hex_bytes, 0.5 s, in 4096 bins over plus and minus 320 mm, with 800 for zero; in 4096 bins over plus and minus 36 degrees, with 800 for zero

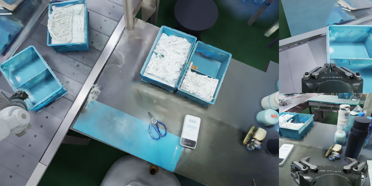R 469 816 -114, 12 55 83, 99 2 -15, 102. L -561 915 255, -44 71 55, 79 0 62, 4. Camera 990, 0 97 26, 100 0 0

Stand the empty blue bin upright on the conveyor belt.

8008008008008008000008057FF7FD8038027FFC88
